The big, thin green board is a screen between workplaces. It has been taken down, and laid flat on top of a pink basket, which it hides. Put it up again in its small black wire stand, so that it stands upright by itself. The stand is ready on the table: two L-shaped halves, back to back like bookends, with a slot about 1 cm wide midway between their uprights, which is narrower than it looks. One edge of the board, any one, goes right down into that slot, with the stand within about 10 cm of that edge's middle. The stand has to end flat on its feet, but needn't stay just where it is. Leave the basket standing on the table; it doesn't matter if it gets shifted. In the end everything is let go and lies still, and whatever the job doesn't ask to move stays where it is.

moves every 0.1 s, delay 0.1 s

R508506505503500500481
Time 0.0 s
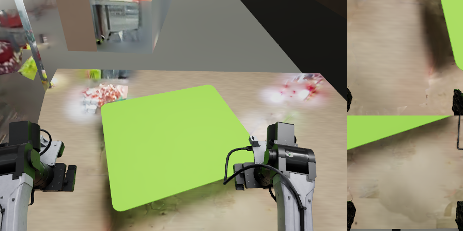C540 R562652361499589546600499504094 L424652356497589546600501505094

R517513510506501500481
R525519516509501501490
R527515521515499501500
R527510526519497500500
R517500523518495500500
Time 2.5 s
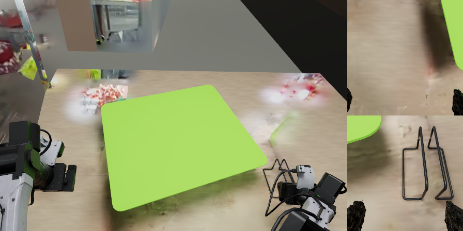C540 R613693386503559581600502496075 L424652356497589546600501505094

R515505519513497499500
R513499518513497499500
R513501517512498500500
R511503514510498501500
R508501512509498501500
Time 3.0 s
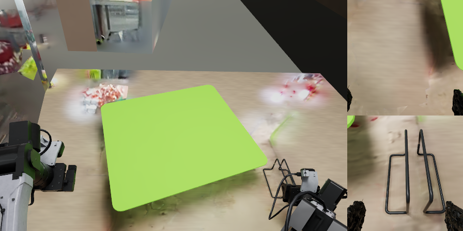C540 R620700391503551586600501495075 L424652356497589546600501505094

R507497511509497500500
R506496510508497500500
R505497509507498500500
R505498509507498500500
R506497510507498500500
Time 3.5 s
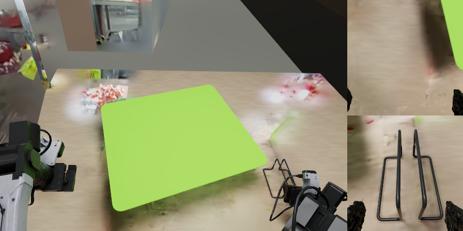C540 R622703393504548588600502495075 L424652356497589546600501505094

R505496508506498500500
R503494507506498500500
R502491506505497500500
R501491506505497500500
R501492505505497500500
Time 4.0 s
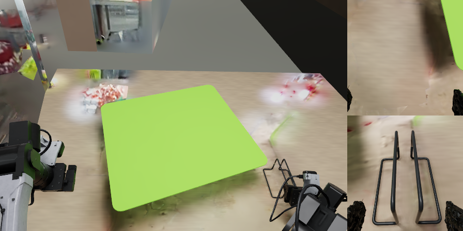C540 R623704394504546589600502495075 L424652356497589546600501505094

R501492505504497500500
R501493505504498500500
R501493504503499500500
R501493504
R502496502
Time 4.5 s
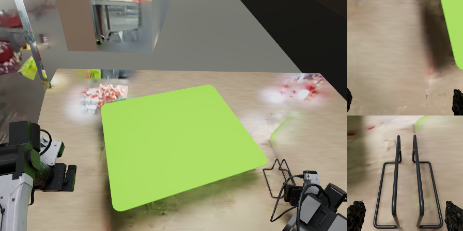C540 R623703395502543590600502497075 L424652356497589546600501505094

R501498501
hold
hold
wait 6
R500513508
R500522514
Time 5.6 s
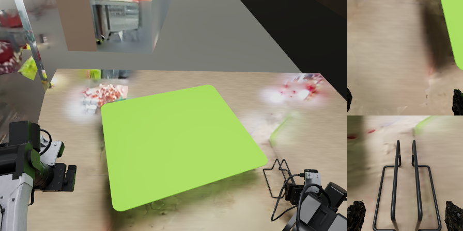C540 R624702396502542591600502497075 L424652356497589546600501505094

R501523515
R500518517
R501509518502500497500
R502505518503500496500
R502506515502500496500
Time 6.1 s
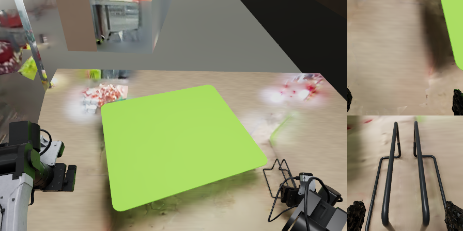C540 R624712400500543590600505498075 L424652356497589546600501505094

R501506512501501497500
R501503511501501497500
R501502510501501497494
R501503510501501497494
R501504510501501498488
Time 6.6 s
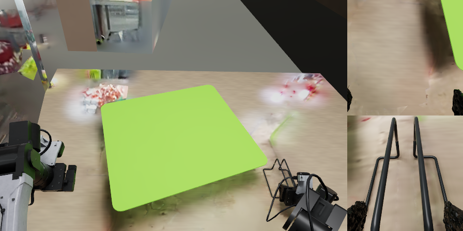C540 R624715403500543590600504498071 L424652356497589546600501505094

R500505510500501498491
R500503508500501498488
R500500506500501498488
R500498505501501498488
R500498504501501498488
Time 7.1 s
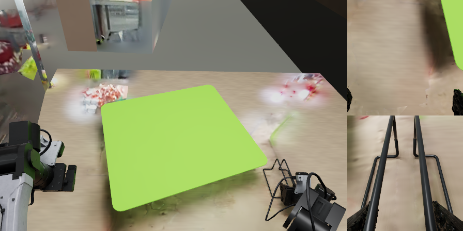C540 R624717404500543590600504498050 L424652356497589546600501505094

R500499504500501498488
R500500504500501498488
R500500503500501499488
R502500502500501499488
R503499501500501499488
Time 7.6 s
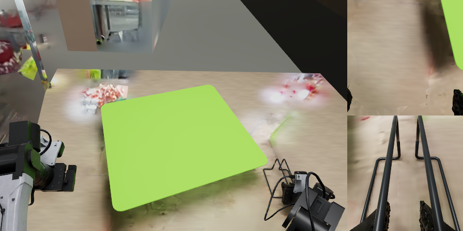C540 R624717405500542591600503498030 L424652356497589546600501505094

R502500500500501499494
R501500500500500500494
R501500499500500500494
R500500499500500500504
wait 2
R499494499500501500500
R498488499500502500500
R493487496500507500500
R488485494500512500500
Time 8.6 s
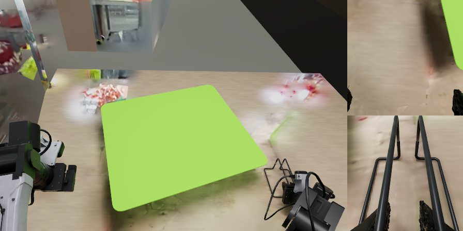C540 R624716405502542591600501497029 L424652356497589546600501505094

R481485490500517501500
R478485488501521501500
R478486489502524501500
R479485489502525500500
R482485489503526500500
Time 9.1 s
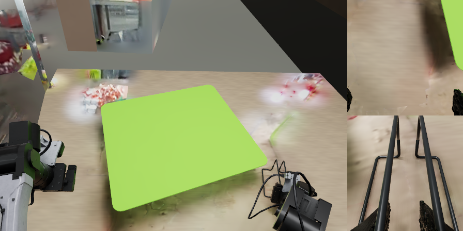C540 R616716404520545587597500477029 L424652356497589546600501505094

R484485487503527500500
R485485486503528499500
R486485485503528499500
R487485485504528498500
R490485484504526498500
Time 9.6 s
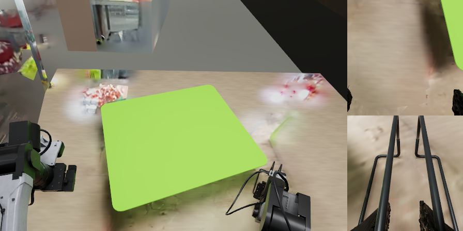C540 R606716403544546577587500451029 L424652356497589546600501505094

R496485485503522498500
R499487484503519498500
R502488485502517498500
R501490486502516497500
R501490488502512497500
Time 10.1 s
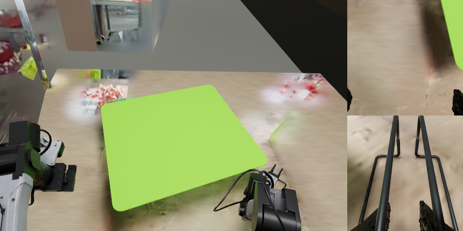C540 R602717401559545567575500434029 L424652356497589546600501505094

R502493490501508498500
R502496492501505498500
R502499493501504498500
R502499493501504498500
R502499494501504498500
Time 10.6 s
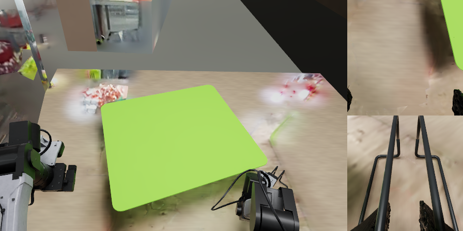C540 R601716400563544564571500430029 L424652356497589546600501505094

R502499494501503498500
R502499494501503498500
R502499494500503498500
R502499494500503498500
R502499495
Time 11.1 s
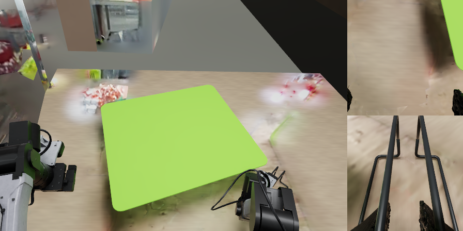C540 R601716400564544563570500429029 L424652356497589546600501505094

R502499495
R501499496
R501499498
hold
hold
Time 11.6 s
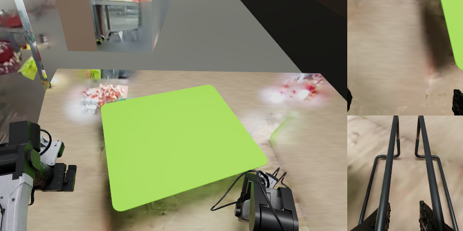C540 R602716399566543562568500427029 L424652356497589546600501505094

hold
R500500499499499499536
R500500499499499499536
R499500500500499500521
R498501500
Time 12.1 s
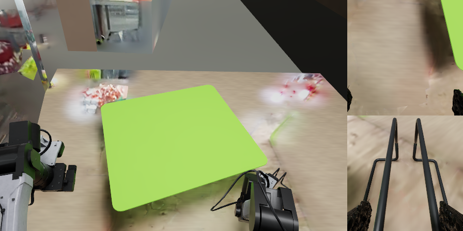C540 R602716398567542561568498427064 L424652356497589546600501505094

R498501501
R498501501
R495493498500496498500 L506502501502498498500
R492486495499494495500 L511505503504497495500
R488472491498490490500 L522508505507493491500
R484456492500486485500 L531507507512490488500
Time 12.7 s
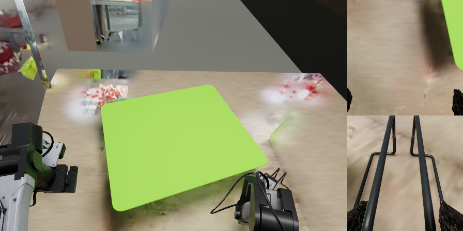C540 R601717395567543561569494428064 L426655356499590544600499506094

R486458497502488488500 L526500507512492490500
R485459497501486486500 L527499509514490488500
R484463495499485484500 L530500513516488486500
R482463489497483481529 L540507512516487484500
R482459490498481480529 L542505512517485483500
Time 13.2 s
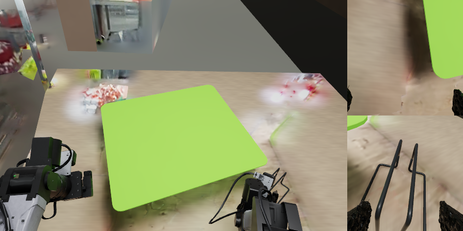C540 R597704390565533568576479438071 L438661356506585552598485514094

R483460491498481479515 L540502514519483482500
R484463492498480479500 L537501516519481482500
R489475496498485485500 L522496515516484487500
R490478496498485485500 L521494516516483487500
R491479494498485484500 L524496516517482486500
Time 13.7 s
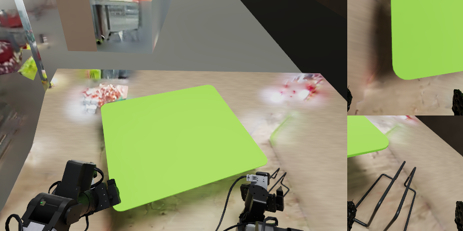C540 R592692386557523579579459455093 L455667356514576563591465522094

R492482494499487487500 L521496512514486488500
R491480495500486485500 L523496512515485487500
R491480495500484484500 L524495515517483485500
R492484495500486487500 L522495512515486488500
R491483495500485485500 L524496513515485486500
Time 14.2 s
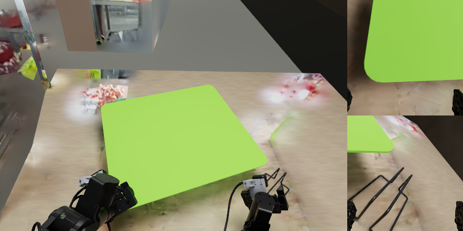C540 R591689381550519585576443468093 L467673357515568572584452527094

R490482496500483484500 L525493516517482484500
R491486496500486486500 L521496513514485487500
R491487496500485485500 L524499514514485486500
R489489496499483484500 L525499515516483484500
R491490497500485487500 L522498513514486486500
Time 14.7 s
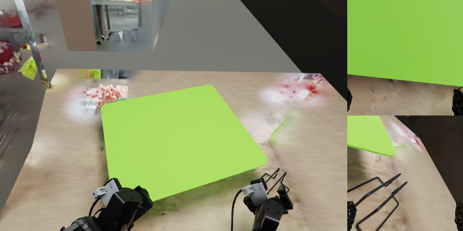C540 R591686378541515590569430480093 L478676358515557581573439530094

R490489497500484485500 L525499513514485485500
R489491498500482483500 L526497516516483483500
R490493498500485486500 L521496513514486486500
R490494499500484485500 L523500512514486485500
R488495500500482483500 L525497514515484482500
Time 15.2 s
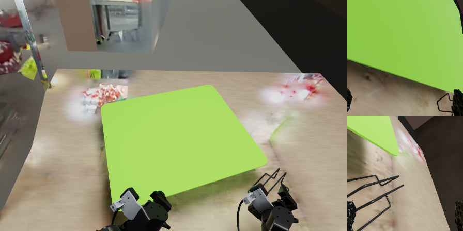C540 R591686376531513594558419492093 L491681360513547588561427530094

R490496500500484486500 L520497512513486485500
R490501501499483485500 L523501512513486485500
R489506503498482484500 L523498514515485482500
R490510506497480481500 L531502516516484481500
R489510509497479480500 L534502518517484479500
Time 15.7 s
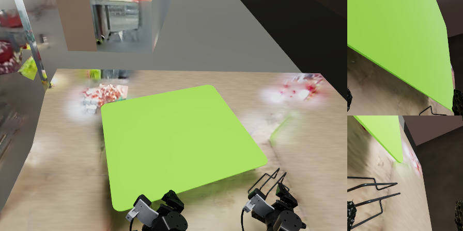C540 R591687376518512598543410503093 L502687363507536593547416529094

R486508516498478478500 L534494522519483477500
R486503522500478477500 L533489524520483475500
R485500533501479477500 L530489524520483476500
R484499537502481479500 L526491522518484477500
R484498534502484483500 L518491517515487481500
